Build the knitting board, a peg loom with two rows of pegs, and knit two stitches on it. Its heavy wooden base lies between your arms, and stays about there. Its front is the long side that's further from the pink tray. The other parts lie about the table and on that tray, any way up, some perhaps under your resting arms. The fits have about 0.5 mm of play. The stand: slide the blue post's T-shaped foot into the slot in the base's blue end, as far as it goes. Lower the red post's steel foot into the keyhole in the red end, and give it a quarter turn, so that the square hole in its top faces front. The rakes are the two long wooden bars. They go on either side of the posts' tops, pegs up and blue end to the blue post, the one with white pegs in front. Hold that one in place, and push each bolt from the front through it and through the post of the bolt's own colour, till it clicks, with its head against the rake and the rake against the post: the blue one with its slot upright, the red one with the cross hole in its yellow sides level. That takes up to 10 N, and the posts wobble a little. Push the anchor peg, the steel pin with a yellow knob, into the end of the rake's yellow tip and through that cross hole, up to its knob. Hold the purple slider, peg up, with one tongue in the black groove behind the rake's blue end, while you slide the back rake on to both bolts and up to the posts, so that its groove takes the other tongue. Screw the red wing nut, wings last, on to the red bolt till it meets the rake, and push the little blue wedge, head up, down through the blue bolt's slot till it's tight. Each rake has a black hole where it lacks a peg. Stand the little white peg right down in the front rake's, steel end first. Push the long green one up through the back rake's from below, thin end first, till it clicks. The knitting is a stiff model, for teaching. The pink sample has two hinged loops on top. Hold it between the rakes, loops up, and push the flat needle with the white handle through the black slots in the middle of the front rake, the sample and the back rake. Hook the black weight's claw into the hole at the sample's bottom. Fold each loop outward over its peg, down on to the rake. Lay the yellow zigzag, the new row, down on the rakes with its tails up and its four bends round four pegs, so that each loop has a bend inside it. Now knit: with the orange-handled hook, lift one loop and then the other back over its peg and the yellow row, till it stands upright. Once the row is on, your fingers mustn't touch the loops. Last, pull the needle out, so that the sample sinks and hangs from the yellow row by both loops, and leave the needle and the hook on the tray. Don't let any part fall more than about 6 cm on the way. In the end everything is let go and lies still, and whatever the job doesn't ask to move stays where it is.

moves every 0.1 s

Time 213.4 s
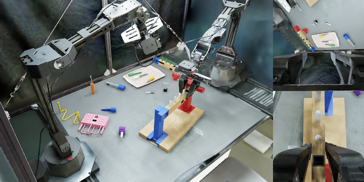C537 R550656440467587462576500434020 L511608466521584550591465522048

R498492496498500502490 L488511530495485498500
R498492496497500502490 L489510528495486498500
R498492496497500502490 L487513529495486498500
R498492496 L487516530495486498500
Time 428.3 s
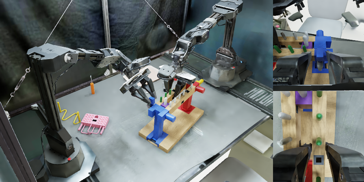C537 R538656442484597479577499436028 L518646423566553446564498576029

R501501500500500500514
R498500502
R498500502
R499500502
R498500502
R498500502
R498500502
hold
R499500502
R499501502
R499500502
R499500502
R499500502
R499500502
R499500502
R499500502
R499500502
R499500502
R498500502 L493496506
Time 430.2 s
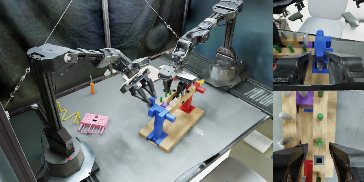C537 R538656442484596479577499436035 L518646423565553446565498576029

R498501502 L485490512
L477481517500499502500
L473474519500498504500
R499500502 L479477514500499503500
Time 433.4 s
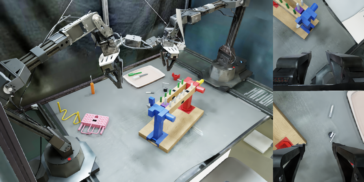C537 R537651491488599493519495402046 L488619410537592486504513599029

R498502510501503500500 L499504502
R497501508 L500504502
R497501507 L500504502
R497500507 L500504502
R497500507 L500504502
R497501507 L500504502
R496500507 L500505502
R497500507 L500504502
R497501507 L500505502
R497501507 L500505502
R497500507 L500505502
R497500508 L500504502
R496500507 L500505502
R497501507 L500504502
R497501507 L500503502
R497500507 L500503502
R497501507 L500503502
R497500507 L500503502
R497500507 L500503502
R497500507 L501503501
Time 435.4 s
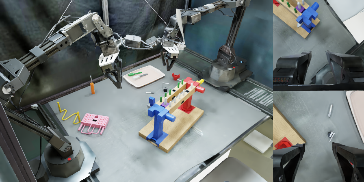C537 R537651492488599493518495402046 L487619410536592487503513599029

R497500507 L500503501
R497500507
R500507520502508499500 L495498498502495501500
R503513534502514497500 L490495496504489502500
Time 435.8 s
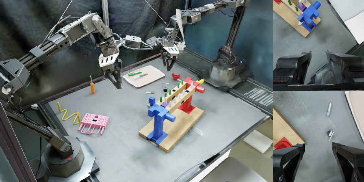C537 R538652494489599493514495401046 L486619410535593489498512599029

R504515537502515497500 L490494495504489501500
R506516538502515497500 L489493495505488500500
R509518538502516497500 L488494496505486500500
R508517536502515497500 L489494496505488500500
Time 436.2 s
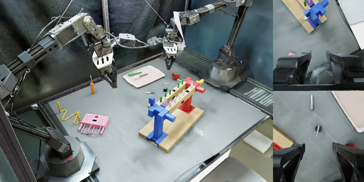C537 R541657505491600496496496400046 L482617409535594500481507598029

R511518536502515497500 L489495497505488499500
R514521536502516497500 L487496498505487498500
R513519533502515497500 L489496498505488498500
R515521532502515496500 L489498499505488497500
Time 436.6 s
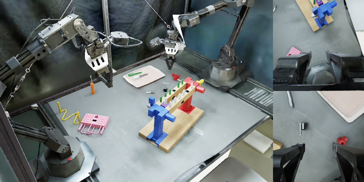C537 R546664515494600498479497402046 L478615407537592511466502594029

R518523532502516496500 L489499499505488496500
R517523531502515497500 L489500500505488497500
R517524528502514497500 L490507500504490497500
R516523524501512497500 L492512501503492497500
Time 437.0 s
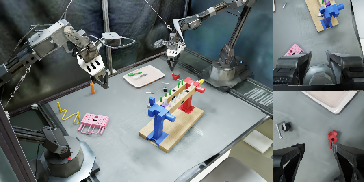C537 R552671523497600499463498407046 L474616407539590520453500588029

R516521520501510497500 L493514501503492497500
R514518518501509497500 L494511502503493497500
R510516513501507497500 L498507501502497499500
R508515511501505498500 L499503502
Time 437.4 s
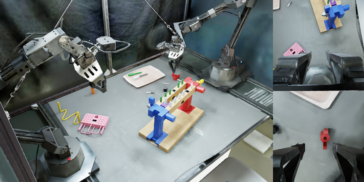C537 R556676526498600500455498410046 L472620407540588525447500585029

R507514509501504498500 L500502502
R506513508501503497500
R506513508501503497500
R506513508501503497500
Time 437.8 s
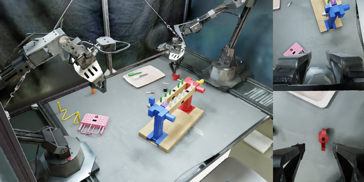C537 R557679527497600500454498411046 L472620407539588525447499585029

R507514509501503497500
R506512508501503497500
R505509508501502497500
R504507506501501497500
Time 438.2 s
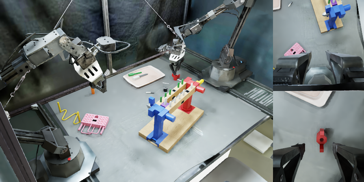C537 R558680528497600500452498412046 L472620407539588526447499585029

R504506506501501497500
R504506506501501497500
R504506506501501497500
R504506506501501497500
R504506506501501497500
R504506506501501497500
R504506506501501497500
R504506506501501497500
R503506506501501497500
R503504504
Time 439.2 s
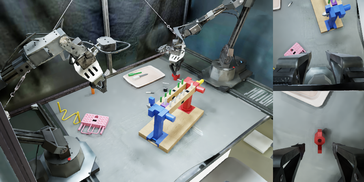C537 R558681529499600500452500412046 L472620407539588526447499585029

R502502502
R502502502
R502502502
R502502502
R502502502
R502502502
R502502502
R502502501
R502502502
R502502501
R502502501
R502502501
R501509502
R501515501
R500512501
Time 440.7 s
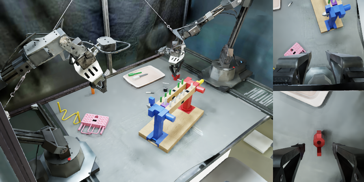C537 R558684529500600500452500412046 L472620407539588526447499585029

R500511501
R501513501501501499500
R501512501
R501509500
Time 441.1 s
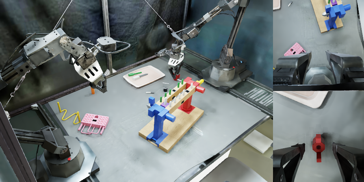C537 R558688529500600501451501413046 L472620407539588526447499585029

R501508501
R501509500
R501509500
R501510500
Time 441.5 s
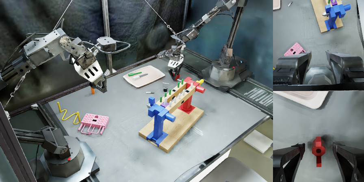C537 R558691529500600501451501413046 L472620407539588526447499585029

R501507500
R501503500
R502501500
R502501500
R502501500
hold
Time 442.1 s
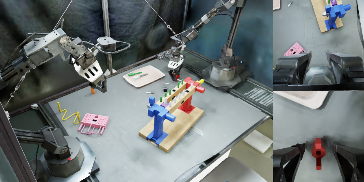C537 R558692529500600501451501413046 L472620407539588526447499585029

R501501500500500499460
R501501500500500499460
R501501500500500499469
R501501500500500499480
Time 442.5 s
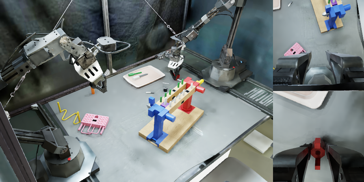C537 R558692529500600501451501413022 L472620407539588526447499585029

R500501499500500499480
R501501499500500499480
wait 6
R501489500
R501476500
R495457500
R489444500
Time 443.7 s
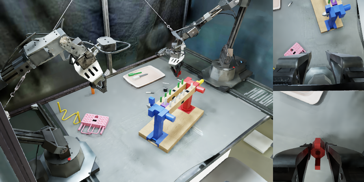C537 R559683529503600501450503413022 L472620407539588526447499585029

R486435497497502501490
R486431494495503499490
R488432484490505496490
R490435475487506494490
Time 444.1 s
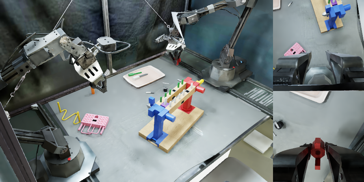C537 R556662525509599493447499415022 L472620407539588526447499585029

R493445468484505491490
R494453463483504489490
R495463461482503487490
R496468460482503486490
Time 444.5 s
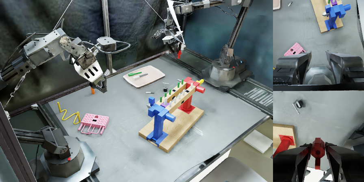C537 R555647513523593472440491420022 L472620407539588526447499585029

R497472460483501486490
R497475461483500485490
R496478463484500485490
R495480464484500485490
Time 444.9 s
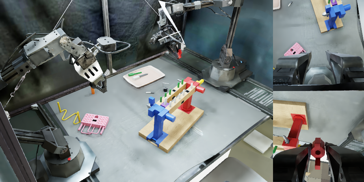C537 R554641501540580455436489424022 L472620407539588526447499585029

R495482466485499484490
R495484467485499483490
R495487469486499483490
R495489472486499483490
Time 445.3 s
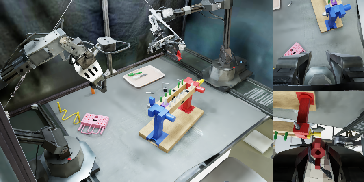C537 R552637490556560443433492426022 L472620407539588526447499585029

R494492473487498482490
R493495475488498482490
R492498476489499482490
R492501478489499481490
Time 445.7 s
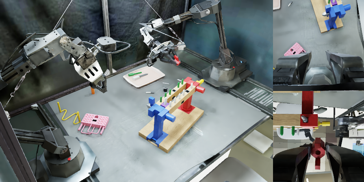C537 R549639482568537437432500426022 L472620407539588526447499585029

R491507480490499481490
R491511481491499480490
R492514485493500483490
R494514489495500486490
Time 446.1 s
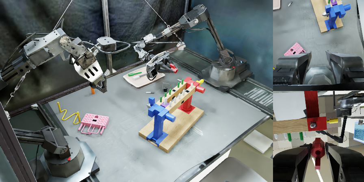C537 R546645476575514435434511426022 L472620407539588526447499585029

R496511493496500490490
R496507495497500493490
R498505496498500495490
R498503497498500497490
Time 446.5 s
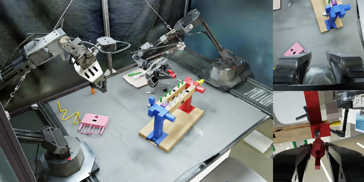C537 R545651475575504434435517426022 L472620407539588526447499585029

R499501497498500498490
R499500498498500498490
R499500498
R499501498498500499490
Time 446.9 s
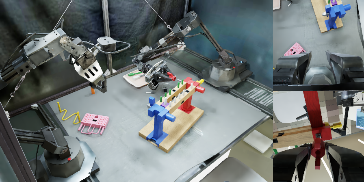C537 R545654475575501434435520426022 L472620407539588526447499585029

R499499498498500499490
R499497498
R499494498
R500492499
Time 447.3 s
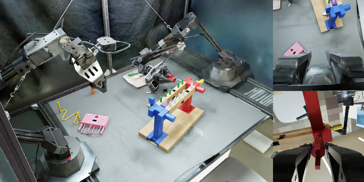C537 R545655475575499434435521427022 L472620407539588526447499585029

R500492499
R499492498
R500492499
R499492498
R499492498
R500492499
R500492499
R500492499
R500492499
R500492499
R499492499
R499493499
R500494499
R500494499
R500494499
R500494499
R500494499
R500494499
R500494499
R500495500
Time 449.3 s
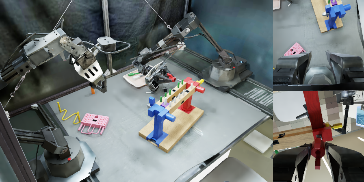C537 R545655474575499434436520426022 L472620407539588526447499585029

R500495499
R499497500
R500497500
R500498500
hold
R500498500
R500498500
R500498500
R500498500
hold
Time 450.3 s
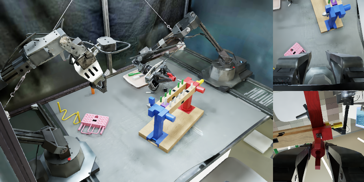C537 R545654474575499434435519426022 L472620407539588526447499585029

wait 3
R501500500500499503490
R502500500499499506490
R501500501500499505490
hold
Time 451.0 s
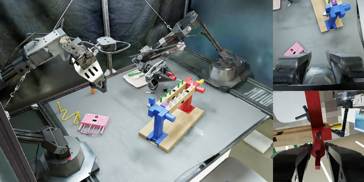C537 R545653474576502435435516425022 L472620407539588526447499585029

R501502500
hold
R502502499
R503502498
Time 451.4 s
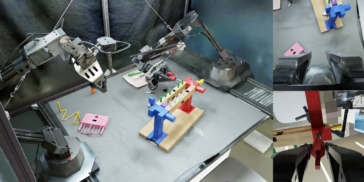C537 R545653474576503435435515425022 L472620407539588526447499585029

R503502498
R503502500
R503502500
R502503501
R502503501
R502503501
R502503501
R502503501
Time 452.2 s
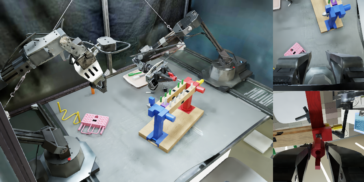C537 R546653474576504435435515425022 L472620407539588526447499585029

R502503501
R501502500
hold
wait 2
R503500499499501499490
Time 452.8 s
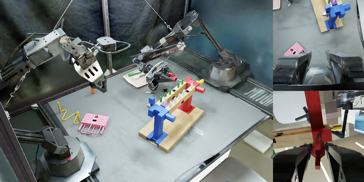C537 R546654474576503435435515425022 L472620407539588526447499585029

R505500497
R506499496499500499490
R506498495
R507498494499500499490
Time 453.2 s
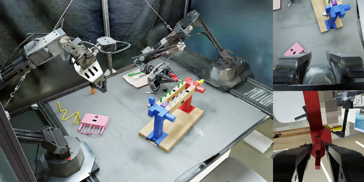C537 R548654473576502435435516425022 L472620407539588526447499585029

R506498495
R503499497
R501499499
hold
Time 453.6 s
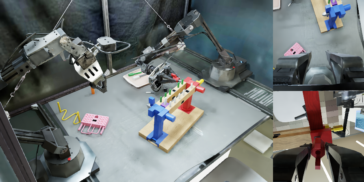C537 R549653472575501434435515426022 L472620407539588526447499585029

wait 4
R503499498
R505500495
R504501496
R504500496
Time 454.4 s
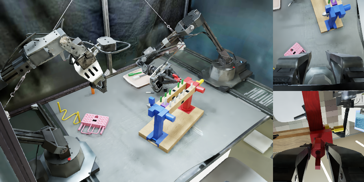C537 R551653470576501435435515425022 L472620407539588526447499585029

R504500496
R503500497
R502501498
hold
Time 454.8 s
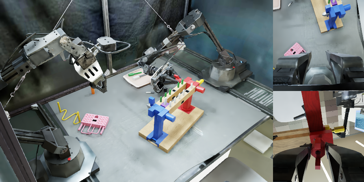C537 R552653469576501435435515425022 L472620407539588526447499585029

hold
hold
R502500499
R504500497
R505501496
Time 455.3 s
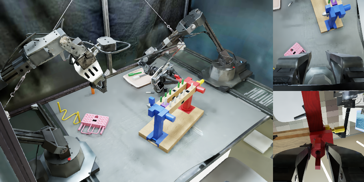C537 R552653469575501434435515426022 L472620407539588526447499585029

R504501496
R503501497
R503501498
R503501497
R503501497
R503501497
R503501498
R503501498
R502502498
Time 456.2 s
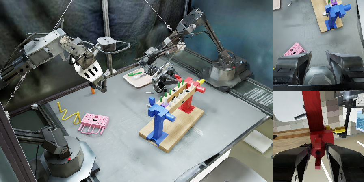C537 R553653468575501434434515426022 L472620407539588526447499585029

R502501498
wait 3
R501501500
R502500499
R502500499516501486490
R502501499532501473490
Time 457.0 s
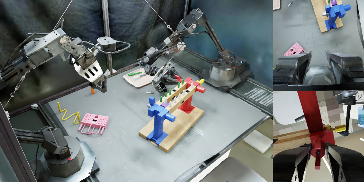C537 R553653468575501434437531429022 L472620407539588526447499585029

R502500499541501466490
R501500500542501464490
R500501500542501464490
R499500501542501464490
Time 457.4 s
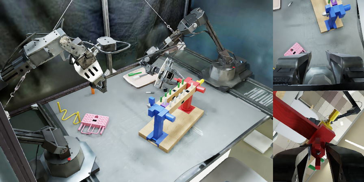C537 R553653467575502434465586462022 L472620407539588526447499585029

R499500501527501477490
R500501501511501491490
R499501501503501498490
hold
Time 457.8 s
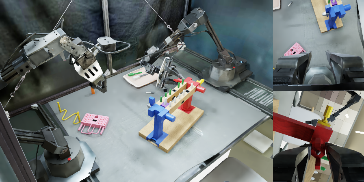C537 R553653467575502434476594476022 L472620407539588526447499585029

hold
R499501502
R499501502
R499501502
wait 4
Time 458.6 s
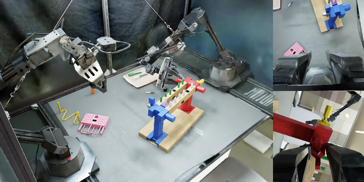C537 R553653467575502434477594477022 L472620407539588526447499585029

hold
R499501500
R499502500
R500502500516501486490
R500501500532501472490
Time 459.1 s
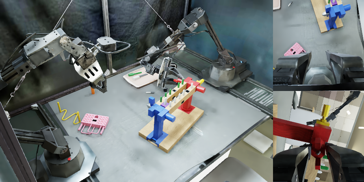C537 R553653467575502433488599490022 L472620407539588526447499585029

R500501500540501465490
R500501500541501464490
R499501500541501464490
R499501500541501465490
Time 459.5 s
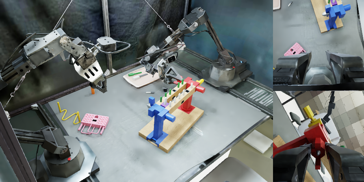C537 R553654467574502433534584541022 L472620407539588526447499585029

R500501499526500478490
R500502500510500492490
hold
hold
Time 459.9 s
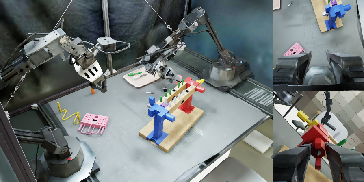C537 R553654467574502433545572553022 L472620407539588526447499585029

hold
R500502499
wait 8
R499501500
R500499500
R500500501500500500536
R499500500500500500536
R499498500499500500528
R499497500499500500508
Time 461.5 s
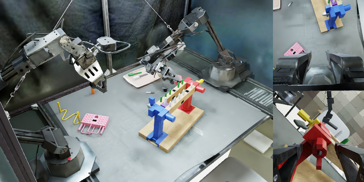C537 R554655467575504434544571554056 L472620407539588526447499585029

R499497501
R498497501
R498496501
R498496501
R498496501
R498496501481500515500
R498496501464500529500
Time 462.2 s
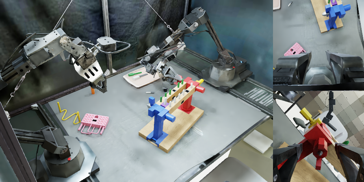C537 R554655466575504434535583544056 L472620407539588526447499585029

R498496501455500537500
R498497501454500537500
R499497502453500537500
R499498502454500537500
